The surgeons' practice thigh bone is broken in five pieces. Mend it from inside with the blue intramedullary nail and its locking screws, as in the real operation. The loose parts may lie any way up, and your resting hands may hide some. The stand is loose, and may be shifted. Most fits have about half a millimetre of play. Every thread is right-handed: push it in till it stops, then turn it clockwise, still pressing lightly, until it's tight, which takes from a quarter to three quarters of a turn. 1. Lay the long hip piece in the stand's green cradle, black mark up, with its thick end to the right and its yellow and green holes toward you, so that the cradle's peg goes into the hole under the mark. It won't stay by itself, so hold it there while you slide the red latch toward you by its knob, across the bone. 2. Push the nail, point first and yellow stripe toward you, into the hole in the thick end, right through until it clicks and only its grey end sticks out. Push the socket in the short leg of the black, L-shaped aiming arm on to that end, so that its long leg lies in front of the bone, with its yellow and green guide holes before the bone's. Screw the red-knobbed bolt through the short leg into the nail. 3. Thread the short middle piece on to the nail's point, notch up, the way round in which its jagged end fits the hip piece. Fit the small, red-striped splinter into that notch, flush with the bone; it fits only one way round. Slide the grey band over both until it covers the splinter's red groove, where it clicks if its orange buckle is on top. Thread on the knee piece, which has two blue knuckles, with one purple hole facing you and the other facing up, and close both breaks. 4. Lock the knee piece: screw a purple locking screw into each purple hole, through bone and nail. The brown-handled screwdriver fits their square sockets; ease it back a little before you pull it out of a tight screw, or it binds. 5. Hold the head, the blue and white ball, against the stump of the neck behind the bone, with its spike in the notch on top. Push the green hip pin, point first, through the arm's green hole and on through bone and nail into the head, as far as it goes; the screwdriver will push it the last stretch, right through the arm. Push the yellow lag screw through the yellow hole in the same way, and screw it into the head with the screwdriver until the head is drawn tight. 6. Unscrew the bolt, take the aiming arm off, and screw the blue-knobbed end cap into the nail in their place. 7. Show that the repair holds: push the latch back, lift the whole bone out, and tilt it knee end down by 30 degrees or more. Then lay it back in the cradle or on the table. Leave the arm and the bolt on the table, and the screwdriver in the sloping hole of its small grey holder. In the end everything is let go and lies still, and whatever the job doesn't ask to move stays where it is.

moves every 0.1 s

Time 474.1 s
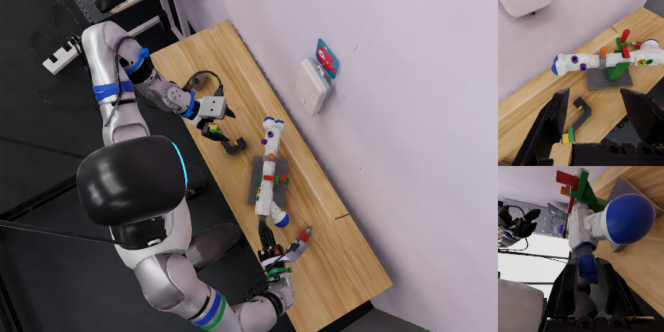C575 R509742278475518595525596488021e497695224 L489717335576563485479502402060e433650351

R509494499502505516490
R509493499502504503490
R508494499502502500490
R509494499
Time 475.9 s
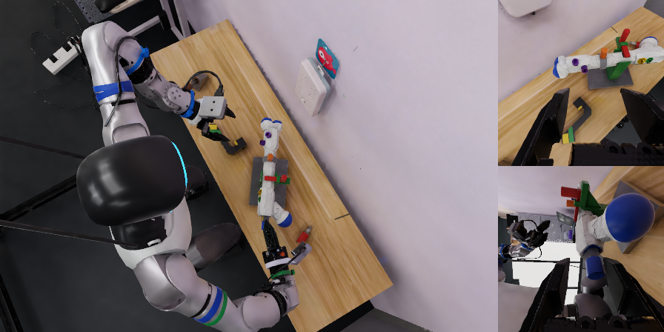C575 R512738278478513597517598491040e499695227 L489717335576563485479502402060e433650351

R498505501
R495510500496499501500
R495510499496499501500
R495508498497499501500
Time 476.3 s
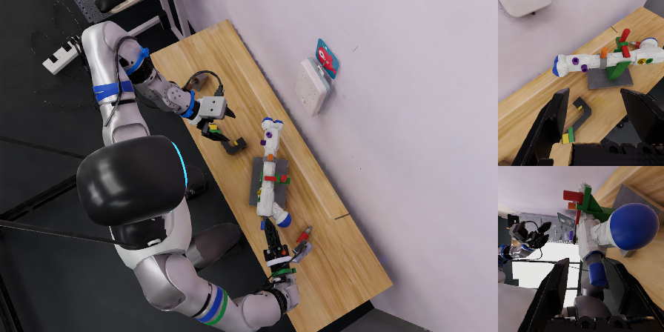C575 R512739279478513597517598491041e498695226 L489717335576563485479502402060e433650351

R496506497496498482500
R497504498495497464500
R499497504497495450500
R502495506498495447500
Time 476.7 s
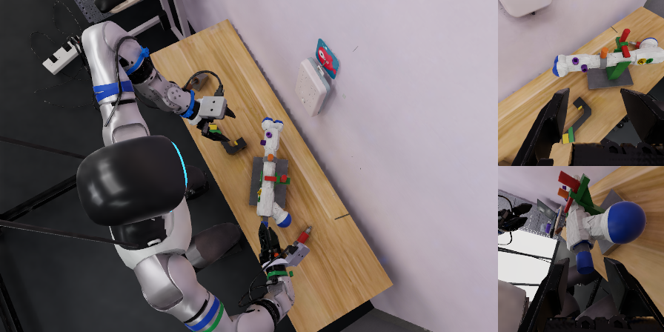C575 R511742276483530594554583483041e495692218 L489717335576563485479502402060e433650351

R502492509500494446500
R503493505499495445500
R503492505499494445500
R502493504499493446500
